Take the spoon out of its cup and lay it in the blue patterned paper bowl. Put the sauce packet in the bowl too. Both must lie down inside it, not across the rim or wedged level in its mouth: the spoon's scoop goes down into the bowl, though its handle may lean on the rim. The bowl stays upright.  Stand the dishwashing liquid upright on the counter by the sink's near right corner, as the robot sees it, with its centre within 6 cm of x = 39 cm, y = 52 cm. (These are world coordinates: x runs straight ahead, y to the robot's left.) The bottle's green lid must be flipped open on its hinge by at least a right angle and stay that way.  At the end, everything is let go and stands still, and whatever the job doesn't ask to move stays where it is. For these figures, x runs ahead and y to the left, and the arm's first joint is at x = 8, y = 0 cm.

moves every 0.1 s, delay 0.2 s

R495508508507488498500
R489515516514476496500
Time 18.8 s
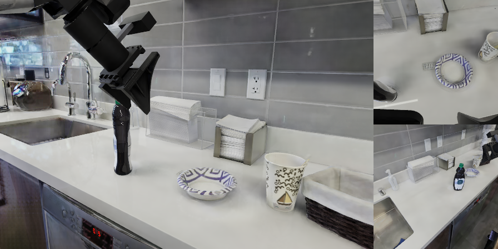C513 R476526377553569549568500426075

R484524521519465495500
R483525527522459494500
R484522534524456492500
R481519537526454491500
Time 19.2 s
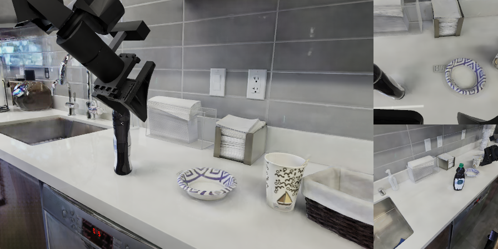C513 R472533380542560569582508444075

R479516536527453490500
R477514533528453489500
R478516531528453489500
R478522529527453490500
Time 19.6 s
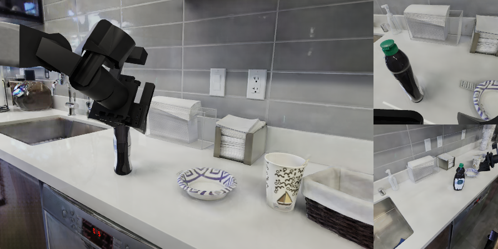C513 R467539389511538592598510484075

R483518519520466493500
R487510509513478495500
R491502502508488496500
R496503500505493498500
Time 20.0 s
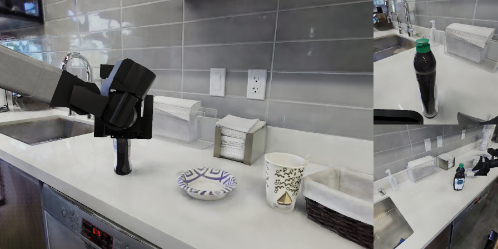C513 R463544396479519596598504520075

R498508499502496500500
R499510498
R499513498499499503500
R499513498498500504500
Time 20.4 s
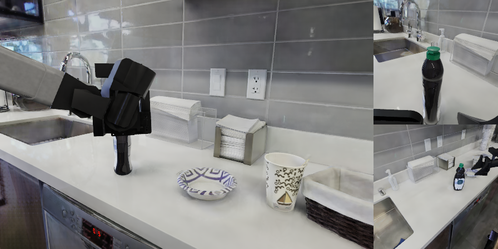C513 R462542397475515596597498526075

R499509499498500503500
R500504499
hold
hold
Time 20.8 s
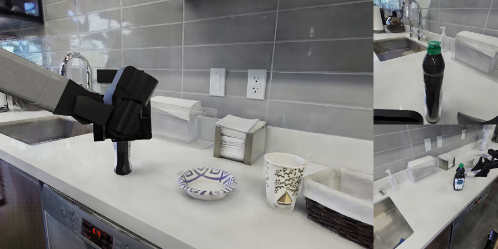C513 R462545396474515595596500526075

hold
hold
R495504516500501502500
R490506532501502502500
R488509546502504501500
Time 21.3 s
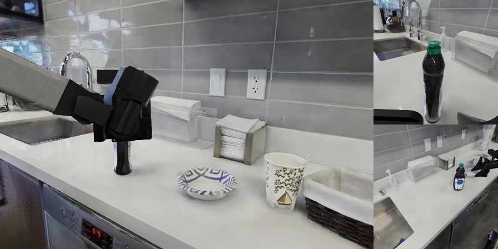C513 R462545396474515595597500526075

R488508555503505500500
R494504556505508499500
R499500556506510498500
R501497547506509498500
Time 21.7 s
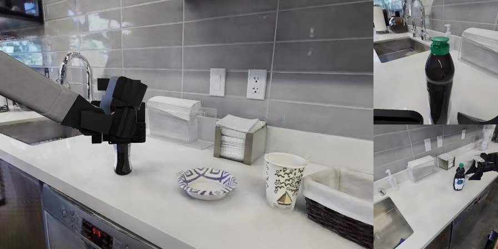C513 R455551411471515594596504529075

R502493540505508498500
R507488527505507498500
R509483519506506497500
R508480513506505497500
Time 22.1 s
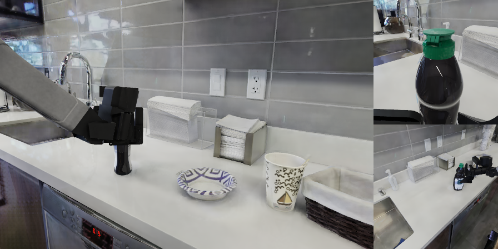C513 R452555421473515595596505526075

R506481511505504497500
R505483510505503498500
R504483510505503498500
R503486509504502498500
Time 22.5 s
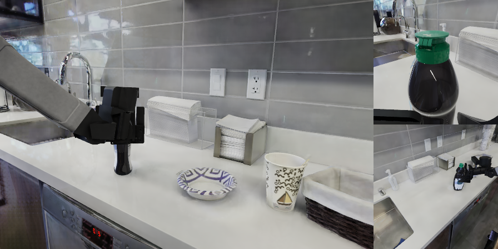C513 R454554422476513596597504524075

R501491506502501499500
R501497503
hold
R500503499
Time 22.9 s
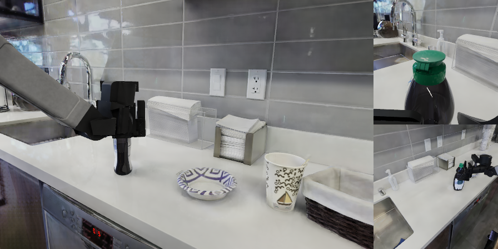C513 R454550425478510597598501522075

R499503499
R499502499
R499502499
R499502499
R500502499
R499502499
R499502499
R499502499
R499502499500500500462
R499502499500500500462
R499502499500500500476
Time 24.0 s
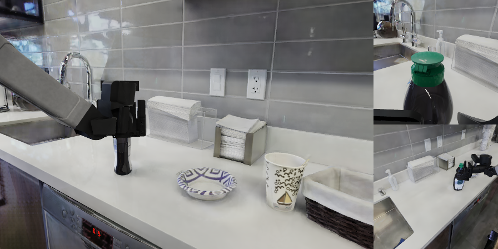C513 R455550425478510597598501522060

R500502499500500500488
R500502499500500500488
R500502499500500500488
R500492499
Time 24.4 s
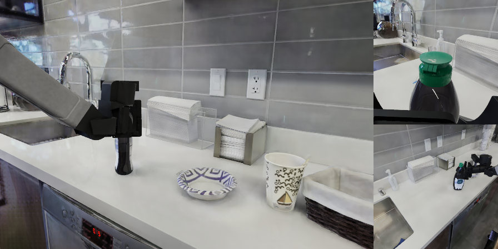C513 R454550425478510597598501522049

R500482499
R500472499
R500463499
R500463499
R500464499503500497490
R500464499506500495490
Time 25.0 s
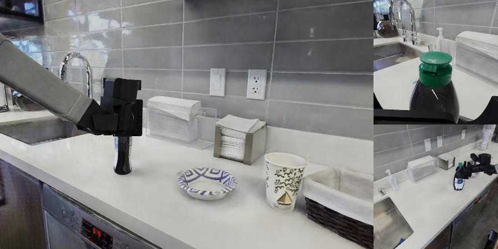C513 R454550425477514596597507522049

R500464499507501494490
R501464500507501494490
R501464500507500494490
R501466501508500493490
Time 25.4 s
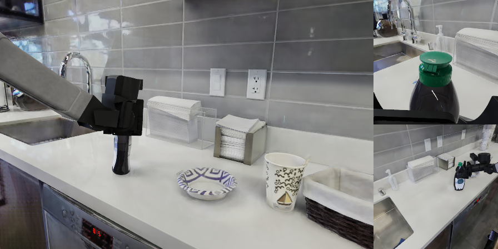C513 R454549424478516596597509521049

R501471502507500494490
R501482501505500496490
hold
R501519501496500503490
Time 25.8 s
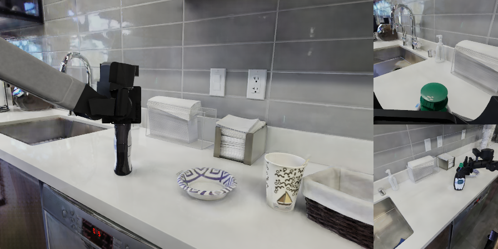C513 R454536425479508597598498521049

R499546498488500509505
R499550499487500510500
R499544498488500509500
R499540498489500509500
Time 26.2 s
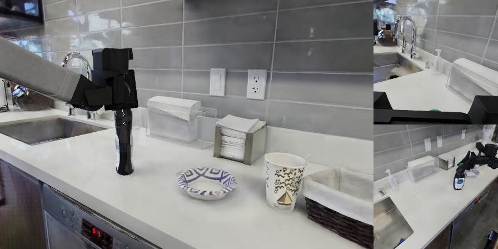C513 R455530426479502598597491522036

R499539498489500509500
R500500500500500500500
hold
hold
